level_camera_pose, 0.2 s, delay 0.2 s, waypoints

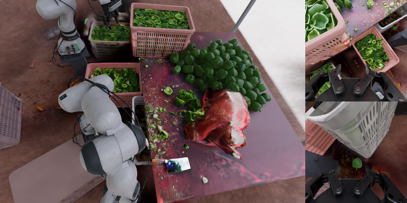R -98 1131 58, 18 75 64, 63 41 -66, 89. L -234 681 1008, 22 97 -12, -47 0 -88, 89. Camera 1302, 8 88 47, 100 -9 0
R475783265518575564563541434089 L441670502522597488453500412089

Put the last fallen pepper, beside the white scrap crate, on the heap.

R475788264519575563564539434089 L441670502523597487453499412089
